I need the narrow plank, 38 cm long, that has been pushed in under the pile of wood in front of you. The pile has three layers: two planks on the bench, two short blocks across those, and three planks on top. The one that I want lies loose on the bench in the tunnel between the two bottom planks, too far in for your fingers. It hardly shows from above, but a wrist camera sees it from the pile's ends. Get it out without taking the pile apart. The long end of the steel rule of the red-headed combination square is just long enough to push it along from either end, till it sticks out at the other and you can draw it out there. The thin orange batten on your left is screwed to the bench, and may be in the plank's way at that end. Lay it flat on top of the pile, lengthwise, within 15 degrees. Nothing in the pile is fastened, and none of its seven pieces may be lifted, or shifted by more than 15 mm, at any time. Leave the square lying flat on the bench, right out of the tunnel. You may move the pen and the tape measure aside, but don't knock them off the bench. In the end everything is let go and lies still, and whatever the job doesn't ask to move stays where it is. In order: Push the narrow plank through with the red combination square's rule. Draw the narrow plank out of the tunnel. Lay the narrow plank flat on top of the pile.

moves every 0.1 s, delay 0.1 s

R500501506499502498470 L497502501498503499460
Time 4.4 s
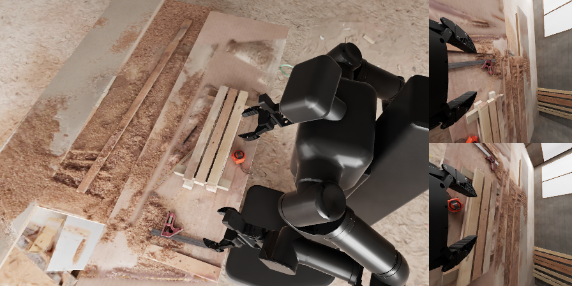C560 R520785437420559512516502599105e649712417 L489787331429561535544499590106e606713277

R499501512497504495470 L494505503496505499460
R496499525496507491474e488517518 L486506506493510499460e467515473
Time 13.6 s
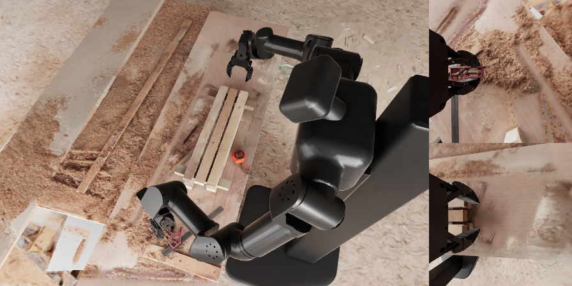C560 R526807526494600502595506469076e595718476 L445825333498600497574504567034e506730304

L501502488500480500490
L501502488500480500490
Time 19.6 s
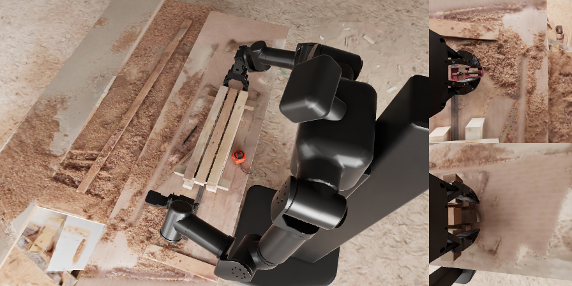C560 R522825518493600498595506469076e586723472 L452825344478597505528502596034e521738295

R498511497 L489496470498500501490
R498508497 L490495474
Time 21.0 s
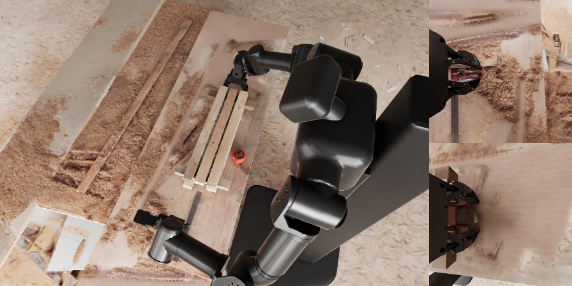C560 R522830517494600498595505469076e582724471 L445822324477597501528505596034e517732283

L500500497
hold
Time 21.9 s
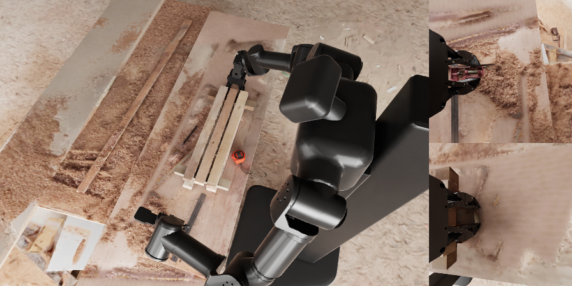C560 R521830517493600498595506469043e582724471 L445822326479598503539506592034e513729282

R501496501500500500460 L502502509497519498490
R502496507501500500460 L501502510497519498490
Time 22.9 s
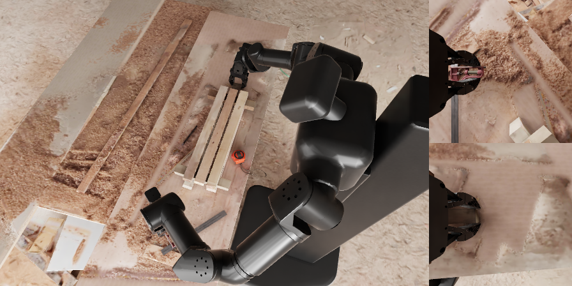C560 R527828534500598519595506469043e583723472 L447823335488599506583507555034e498718285

R512497532513501495490 L501502507498515498490
R509497526510501496490 L501501506498512499490
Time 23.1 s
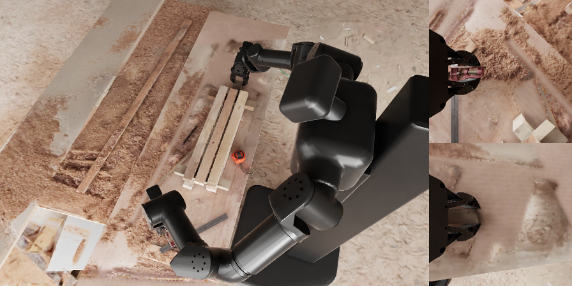C560 R530828540503596527595506469043e582723472 L447823337490599506588507547034e496716286

R508498526511501497490 L500501506498511499490
R510498532514501496490 L502502507498514498490
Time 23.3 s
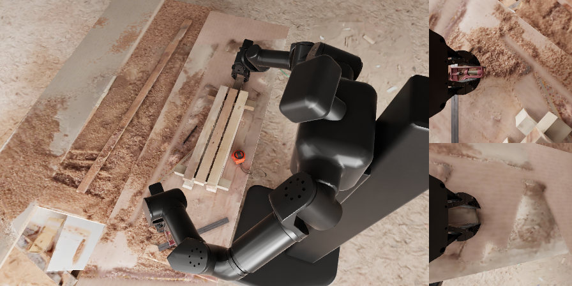C560 R531827546506594535595506469043e581723472 L447824338491599505592506539034e495715288

R509498525510501496490 L501501506498512499490
R509498524510501496490 L501501505498512499490
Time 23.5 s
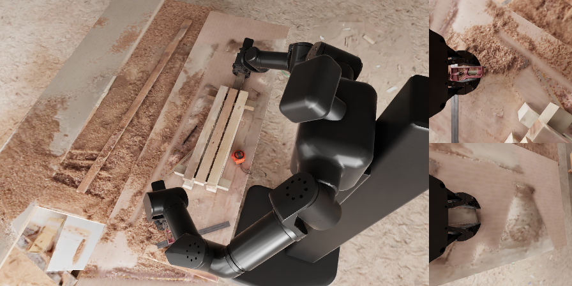C560 R533827552508590543595506469043e578723472 L447824340493600505595505530034e493713289

R510498528512501496490 L502502507498514498490
R508499520508501497490 L501502505498511499490
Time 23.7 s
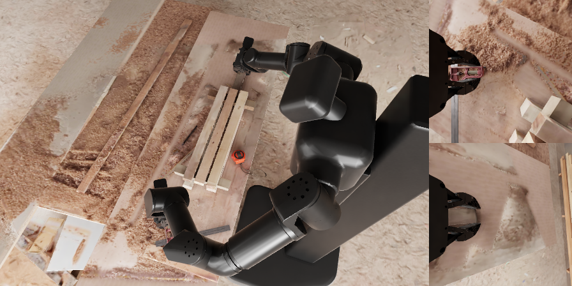C560 R535826557511586549595506469043e575723471 L448824342494600505598505521034e492712290

R500500500500500500490 L500500500500500500490
R500500500500500500490 L500500500500500500490
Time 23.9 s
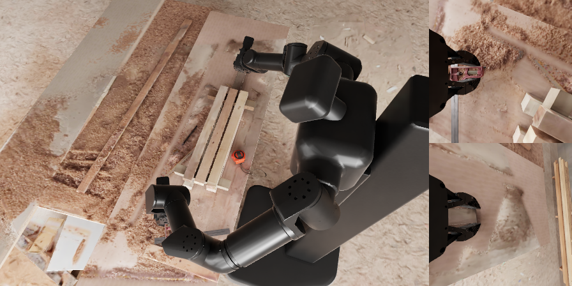C560 R536826559512584552595506469043e573723471 L448824343495600505599504516034e491711292

R496500498
R500500498
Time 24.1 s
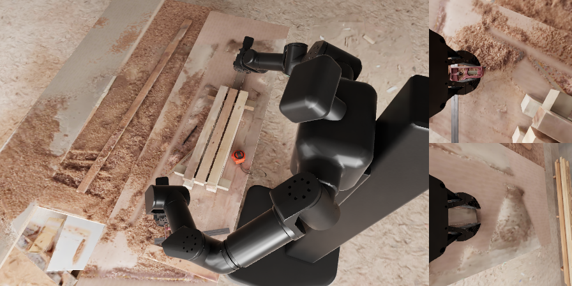C560 R535826559511584553595506470043e574723471 L448824343495600505599504516034e491711291

R499501497e502501499
hold
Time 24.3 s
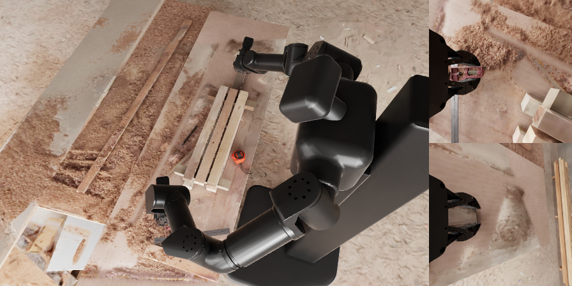C560 R535826559511584553595506470043e574723471 L448824343495600504599504515034e491711292

hold
R500500500500500500533 L500501501500503500490
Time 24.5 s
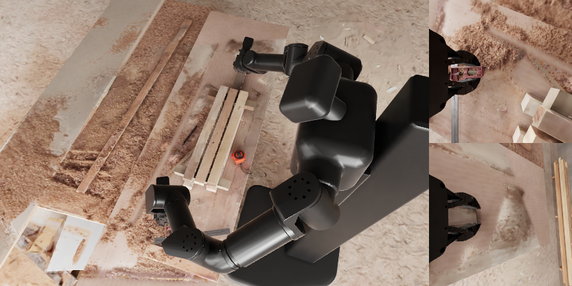C560 R535826559511584553595506470043e574723471 L448824343495600504599504515034e491711292

R500500500500500500533 L501501502499505499490
R498501492497500501530 L501501505498510499490
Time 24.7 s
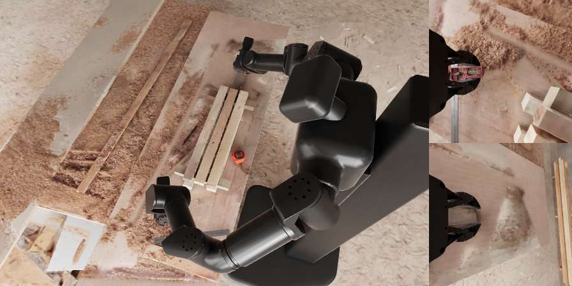C560 R535826559511584553595506470053e575723471 L448824343495600504599504513034e490711292

R495502485494500502514 L501501508498515499490
R492502477490499503500 L501502507498516498490
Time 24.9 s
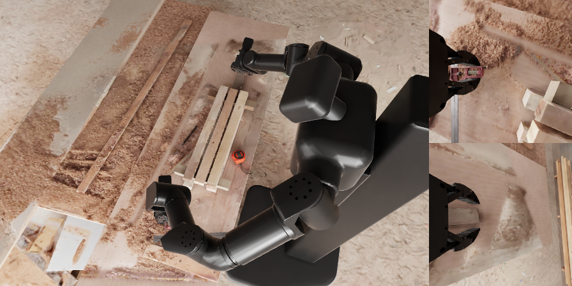C560 R534827556510586550595506470073e576723471 L448824345497600504600503504034e489710293

R490502470487499504500 L501502505497514498490
R492500476490499504500 L500501503498510499490
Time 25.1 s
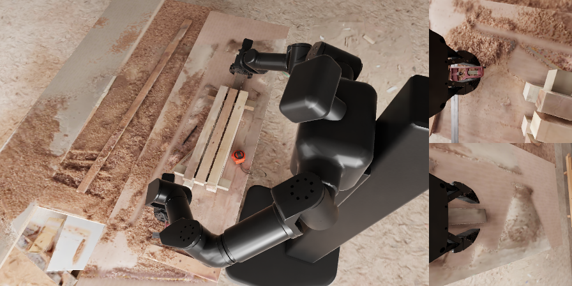C560 R532827550508590543595506470075e579723471 L449825346499600502600501492034e488709295

R493501476490499504500 L500505504499508500490
R491502470487500504500 L500510502498508500490
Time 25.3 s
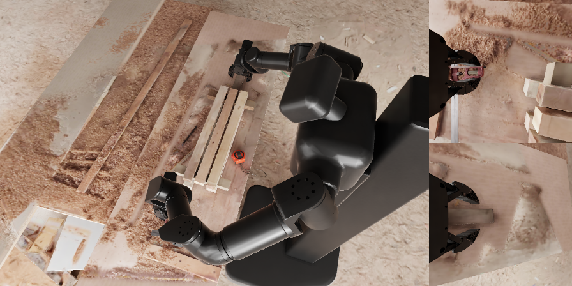C560 R530828544505593535595506470075e581723472 L449825347499600502599501485034e488708297

R492501475489500503500 L502509502498507499490
R491501475490499504500 L501508501499503499490
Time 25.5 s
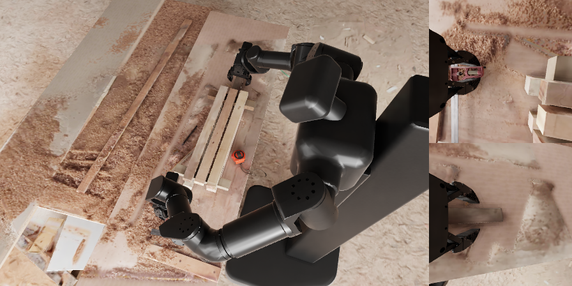C560 R529828538503596526595506469075e583723472 L449827348500600500598500480034e488709299

R491502471488499504500 L499509499
R493501475489500503500 L500509499
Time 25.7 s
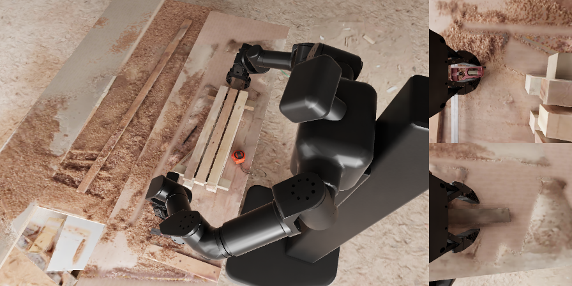C560 R527829532500598518595506470075e583723472 L448828348500600500598500478034e488709300

R493501480491500503500 L502506499
R493502482493500503500 L502502499
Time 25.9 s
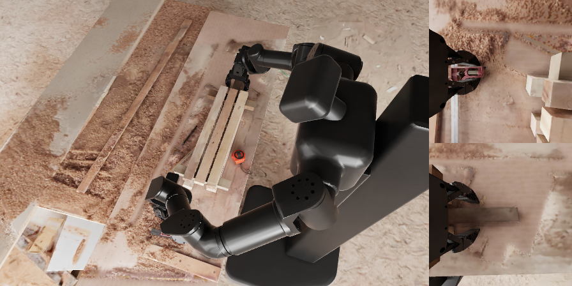C560 R525829527498599511595506469075e583723472 L448830348500600500598500478034e488710301

R494501485494500502500 L502501499
R496501487495500502500 L501502499
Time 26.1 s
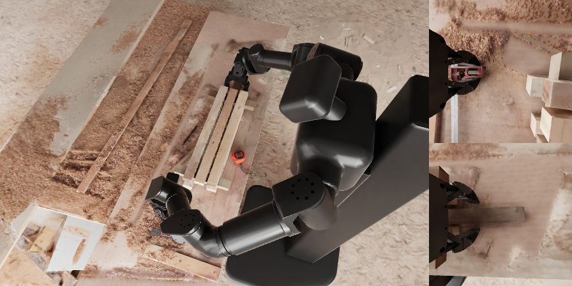C560 R524830523496600506595506469075e583724471 L448830349500600500598500478034e488710301

R496501491497500501500 L501502498
R498501495 L501501499
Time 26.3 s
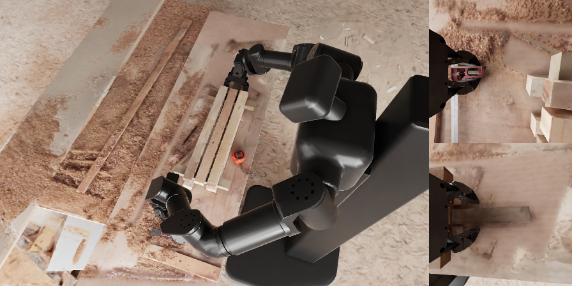C560 R523830521495600503595506469075e583724471 L448830348500600500598500478034e488710301

R498500494498500501500
R497500494
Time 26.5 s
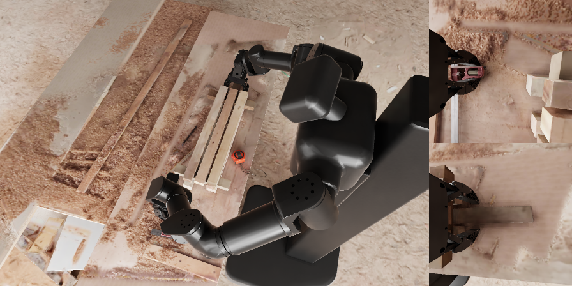C560 R523830519495600502595506469075e583724471 L449830348500600500598500478034e488710301

R498501494498500501500
R497501493497500501500
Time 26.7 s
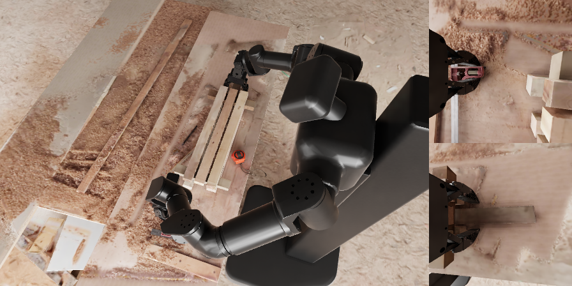C560 R522830518494600500595506469075e583724471 L449830348500600500598500478034e488710301

R498501494
R498500497
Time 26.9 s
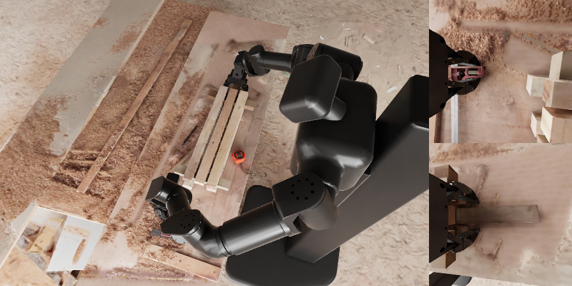C560 R522830517494600498595506469075e583725471 L449830348500600500598500478034e488710301

R498499499
hold
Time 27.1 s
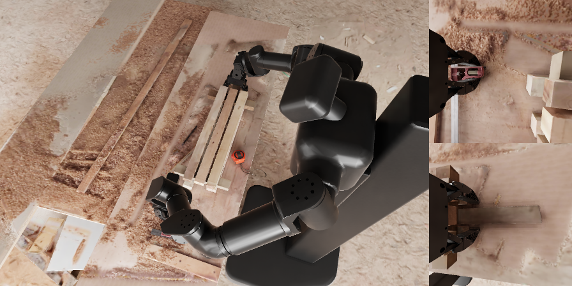C560 R522830516493600498595506469075e583725470 L449830348500600500598500478034e488710301

hold
R500500501499500500460 L500500500500500500525
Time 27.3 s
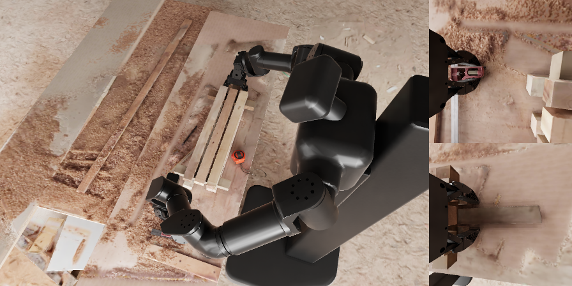C560 R522830516493600498595506469075e583725470 L449830348500600500598500478034e488710301

R501499502499500500460 L500500500500500500525
R500498502500500500460 L500500500500500500522
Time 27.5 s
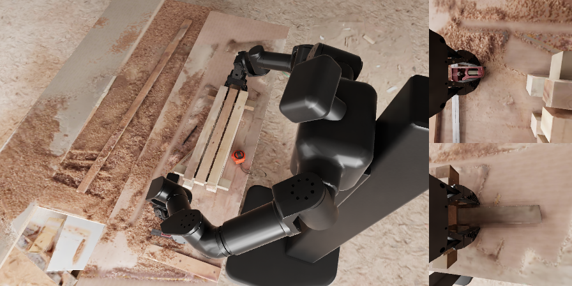C560 R522830516493600497595505469058e583725471 L449830348500600500598500478042e488710301

R500498502500500500460 L500500500500500500509
R500497502500500500460 L500493500
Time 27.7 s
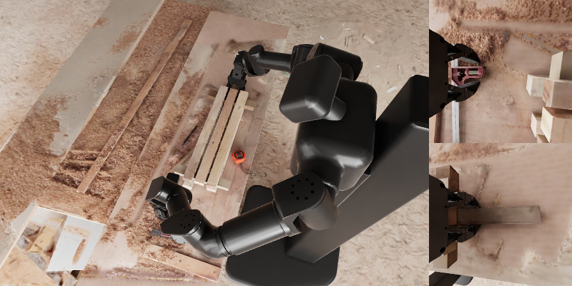C560 R522830516493600497595505469044e583725471 L449830348500600500598500478056e488710301

R500496502500500500460 L500486500
R500496506501500500460 L501474500
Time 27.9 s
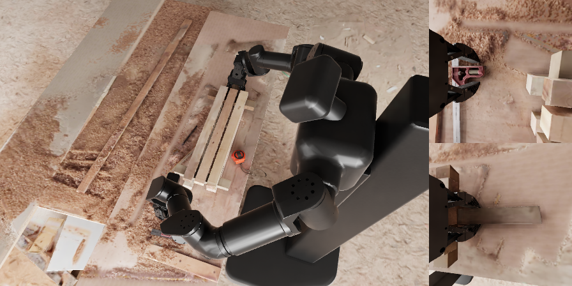C560 R522830516494600497595505469044e583724471 L449829348500600500598499478058e488709300

R502497510502500500490 L503465500
R503498511 L502468502
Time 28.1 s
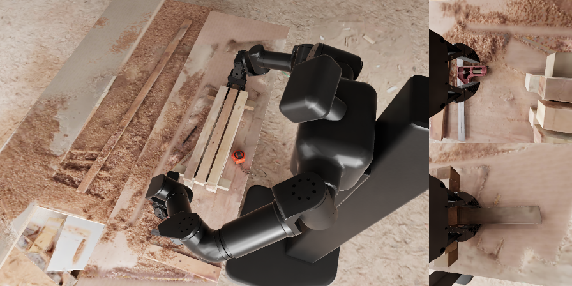C560 R522830517494600498595505469044e583724471 L450823347501600499598499478058e487707297

R505498518505500499490 L504469502
R507497526508500498490 L508466500
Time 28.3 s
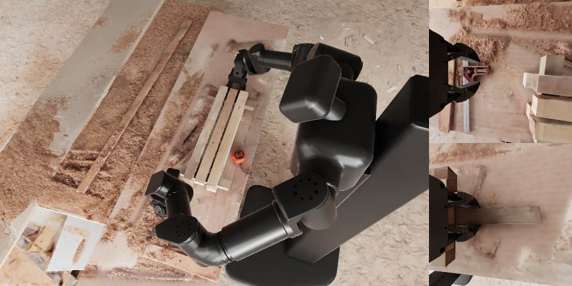C560 R523830519494600499595506469044e583724471 L451817347500600499598499478058e485703294

R508497526508501497490 L506468501
R510497530510501497490 L504476502
